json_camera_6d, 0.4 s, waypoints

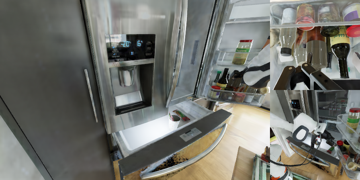R 696 -64 713, 34 33 88, -90 -15 41, 75. Camera 499, -2 -90 -43
{"arm": {"position": [0.696, -0.064, 0.713], "rotation": [-0.269, 0.932, -0.245, -0.900, -0.152, 0.409], "gripper": 0.075}}

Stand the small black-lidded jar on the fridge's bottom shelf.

{"arm": {"position": [0.706, -0.022, 0.784], "rotation": [-0.224, 0.943, -0.245, -0.932, -0.134, 0.336], "gripper": 0.076}}
